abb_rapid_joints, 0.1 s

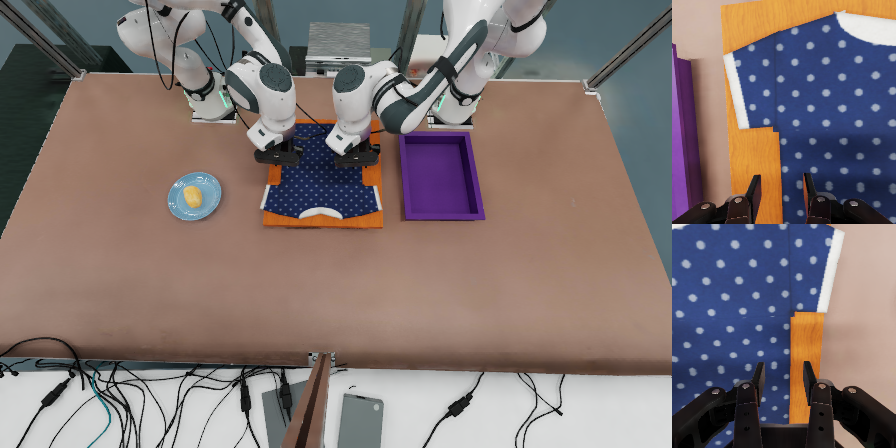R joints 30 8 17 -128 -11 129 56, 356 -163 152, 0 -15 -99, 0 -99 15, 40. L joints -18 18 -35 -117 18 123 -64, 362 101 156, 2 14 -99, -1 -99 -14, 40. Camera 838 29 932, -32 -1 -95, -2 100 0
T_ROB_R: MoveAbsJ [30.5,7.8,17.3,-128.0,-11.3,128.9,55.8], vmax, fine, tool0;
T_ROB_R: g_MoveTo 40.1;
T_ROB_L: MoveAbsJ [-17.8,18.1,-34.7,-116.7,18.3,123.0,-64.0], vmax, fine, tool0;
T_ROB_L: g_MoveTo 39.7;

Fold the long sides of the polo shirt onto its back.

T_ROB_R: MoveAbsJ [30.5,10.2,16.7,-126.4,-13.4,128.3,56.7], vmax, fine, tool0;
T_ROB_L: MoveAbsJ [-18.8,21.9,-33.5,-113.5,20.0,120.8,-65.2], vmax, fine, tool0;
